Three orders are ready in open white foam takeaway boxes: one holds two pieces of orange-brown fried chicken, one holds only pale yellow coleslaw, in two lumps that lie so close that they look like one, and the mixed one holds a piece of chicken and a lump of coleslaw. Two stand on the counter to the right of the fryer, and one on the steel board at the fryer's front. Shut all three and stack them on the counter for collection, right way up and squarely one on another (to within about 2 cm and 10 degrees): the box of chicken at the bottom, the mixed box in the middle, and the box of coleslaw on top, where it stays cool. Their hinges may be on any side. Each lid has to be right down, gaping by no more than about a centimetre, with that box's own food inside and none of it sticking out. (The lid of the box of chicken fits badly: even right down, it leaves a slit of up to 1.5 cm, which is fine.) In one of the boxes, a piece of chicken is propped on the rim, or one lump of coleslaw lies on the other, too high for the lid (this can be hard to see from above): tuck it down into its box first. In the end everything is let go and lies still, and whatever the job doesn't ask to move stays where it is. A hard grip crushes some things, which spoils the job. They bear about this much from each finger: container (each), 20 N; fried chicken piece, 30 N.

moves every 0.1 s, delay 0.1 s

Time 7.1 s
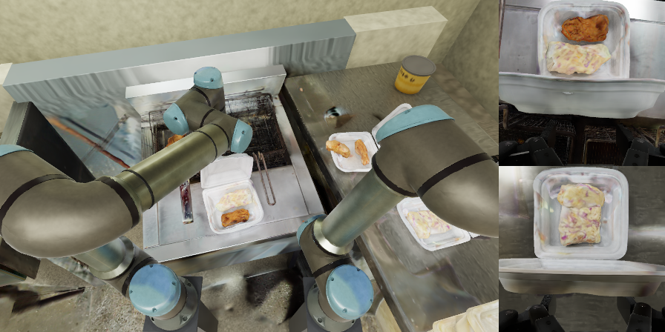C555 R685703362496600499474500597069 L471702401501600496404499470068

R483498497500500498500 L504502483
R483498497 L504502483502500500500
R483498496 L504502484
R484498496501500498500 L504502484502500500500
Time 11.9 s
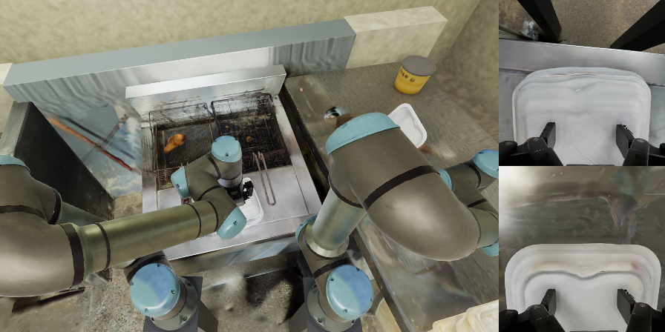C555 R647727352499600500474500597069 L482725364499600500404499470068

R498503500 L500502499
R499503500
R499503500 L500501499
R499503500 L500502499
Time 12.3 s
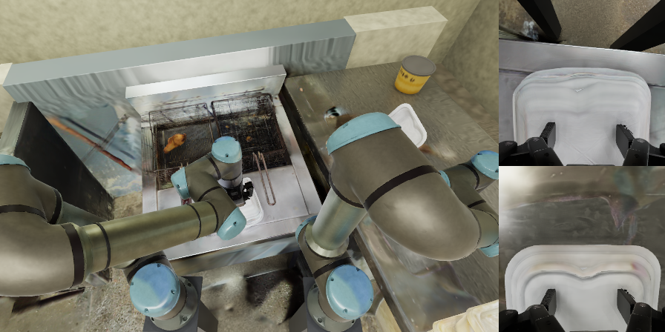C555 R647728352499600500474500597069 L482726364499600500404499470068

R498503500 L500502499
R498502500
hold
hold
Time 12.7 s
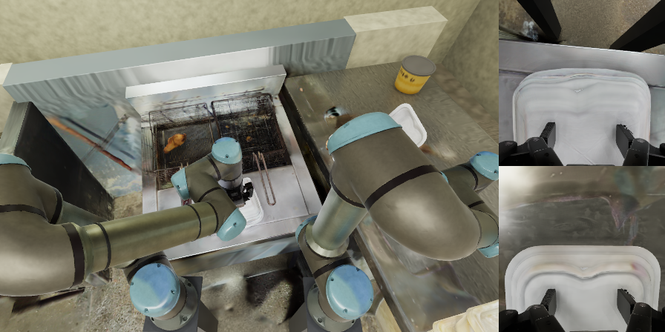C555 R646729352499600500474500597069 L482726364499600500404499470068

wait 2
L500502500
L500503500
L500503500
hold
L500502500
L500502500
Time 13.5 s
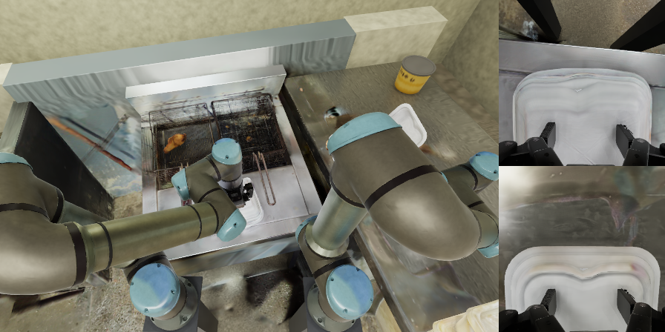C555 R646729352499600500474500597069 L482727364499600500404499470068

L500503500
L500503500
L500502500
L500502500
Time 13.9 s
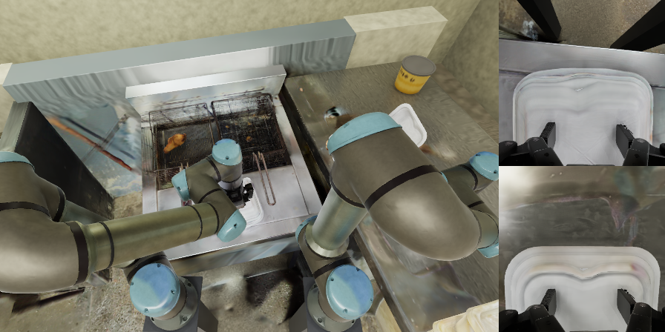C555 R646729352499600500474500597069 L482728364499600500404499470068

L500502500
L500503500
L500503500
L500503500
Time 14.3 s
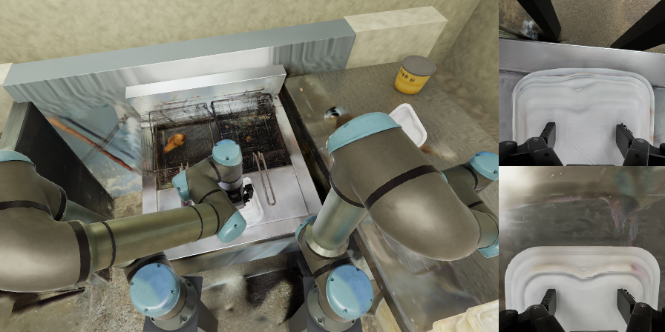C555 R646729352499600500474500597069 L482729364499600500404499470068

L500503500
L499503500
L500500500
L500500500
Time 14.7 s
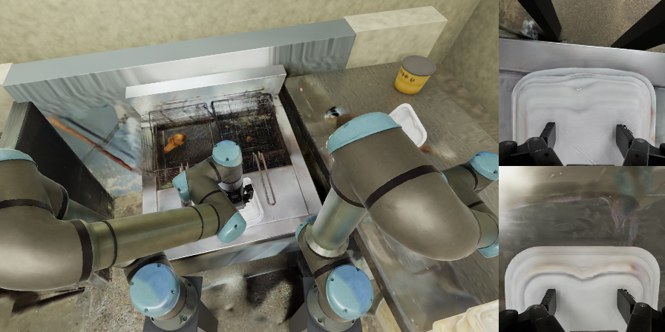C555 R646729352499600500474500597069 L482729364500600500404500470068

L500499500
L500498500
L500497500
L500498500
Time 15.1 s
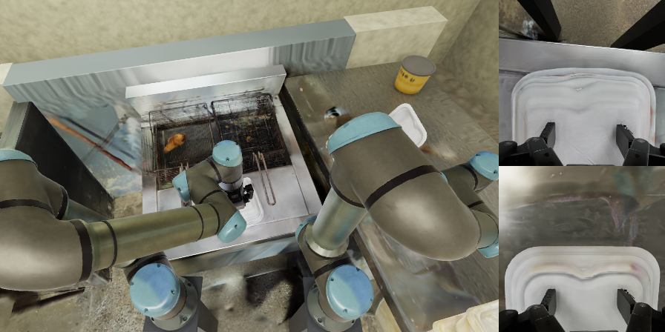C555 R646729352499600500474500597069 L482729364499600500404499470068

L501497500
L501496500
L501496500
L501498501
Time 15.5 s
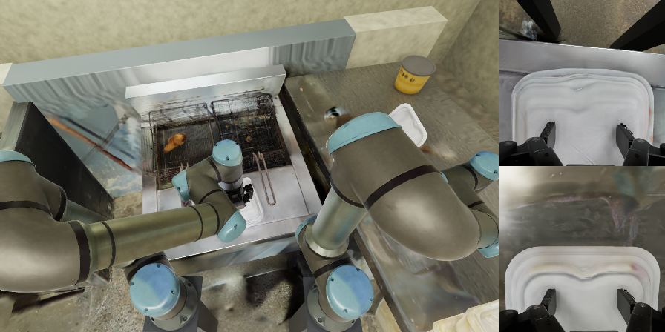C555 R646729352499600500474500597069 L482728363499600500405499470068

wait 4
R500501500
R500502500
R500503500
R500504500
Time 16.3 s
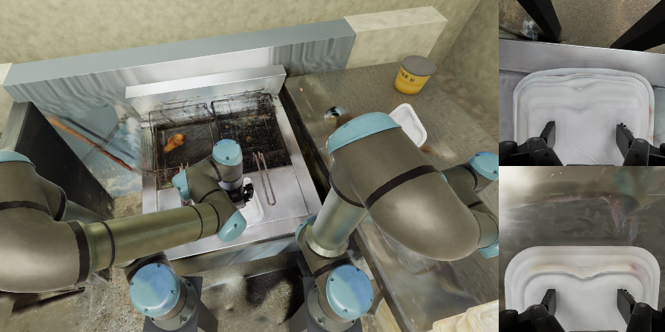C555 R646729352499600500474500597069 L482728364499600500404499470068

R500503500
R500503500
R500504500
R500504500
R500505500
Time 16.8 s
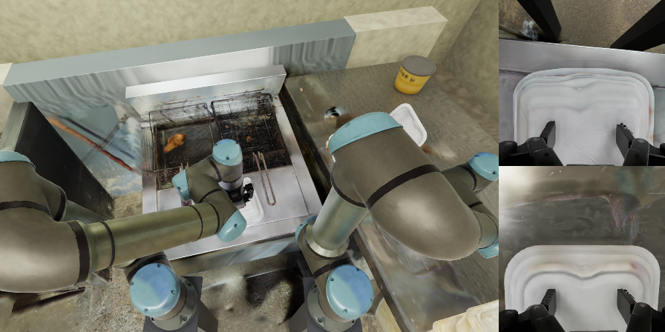C555 R646730352500600500474500597069 L482728364499600500404499470068

R499504499
R499505499
R499505499
R500504500
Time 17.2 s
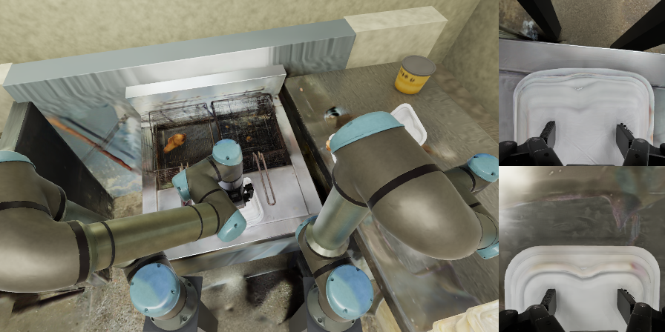C555 R646731352499600500474500597069 L482728364499600500404499470068

R500505500
R500504500
R500505500
R500504500
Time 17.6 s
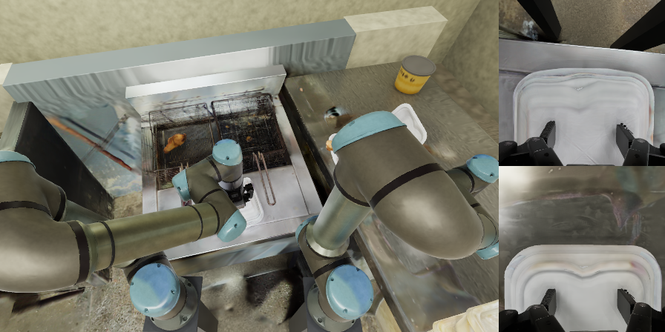C555 R646732352500600500474500597069 L482728364499600500404499470068

R500504500
R500500500
hold
hold
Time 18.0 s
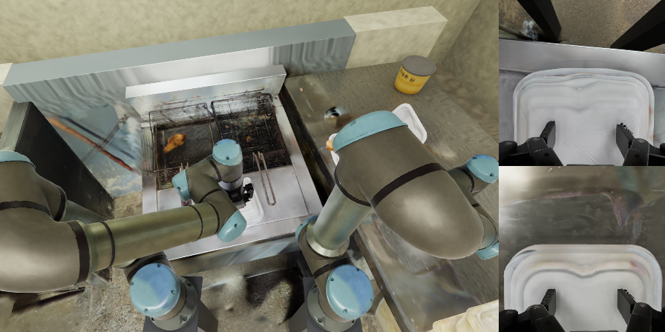C555 R646732352500600500474500597069 L482728364499600500404499470068

hold
R501476500 L500485501499500499500
R503453501500500502500 L500470501498500499500
R506433501 L500458503497500498500
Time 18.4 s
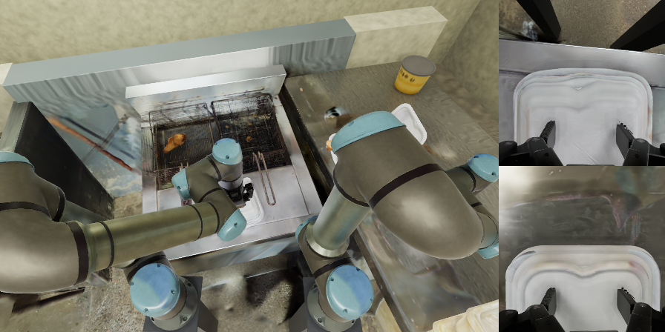C555 R646728352499600500474500597069 L482725364500600499404499470068

R507434502499500503500 L500459504
R509434501 L499459506498500499500
R510434502499500503500 L500458507498500499500
R511435502 L499458508497500499500
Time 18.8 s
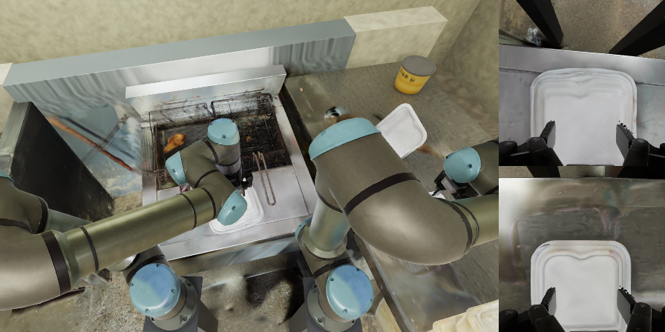C555 R649704353496600499474500597069 L482711366501600496404500470068

R511435502500500503500 L499458508497500499500
R508458501 L499474505
R504481500 L499488502
hold
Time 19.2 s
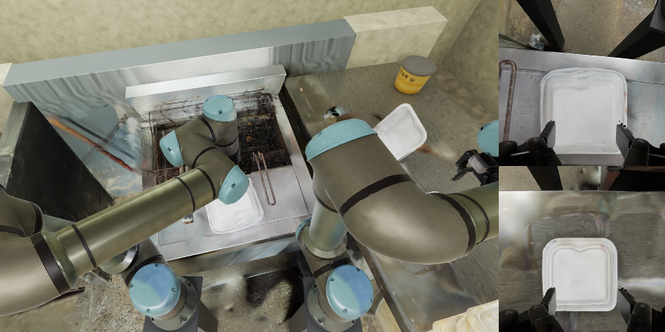C555 R652685353493600499474499597069 L482698368502600493405500470068

R501502500
R500502500
hold
hold
hold
